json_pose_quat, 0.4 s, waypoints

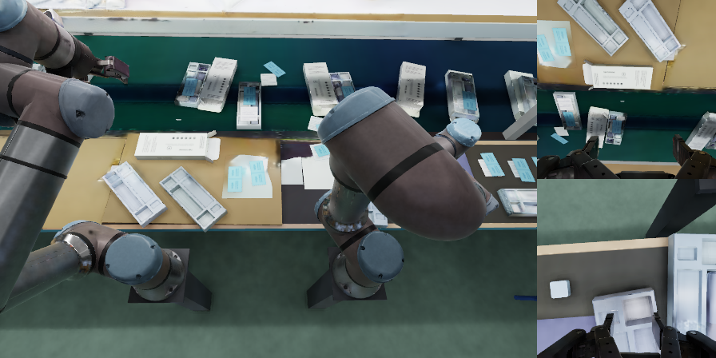R 271 -512 67, 1 1 -100, 8 100 1, 50. L 375 367 436, 50 0 -86, -2 100 -1, 88. Camera -175 -5 930, 49 -3 -87, -1 -100 2
{"right": {"position": [0.271, -0.512, 0.067], "rotation": [0.003, 0.041, 0.999, 0.004], "gripper": 0.050}, "left": {"position": [0.375, 0.367, 0.436], "rotation": [0.261, -0.012, 0.965, -0.003], "gripper": 0.088}}

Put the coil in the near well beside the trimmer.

{"right": {"position": [0.248, -0.702, 0.066], "rotation": [0.002, 0.043, 0.999, 0.001]}}
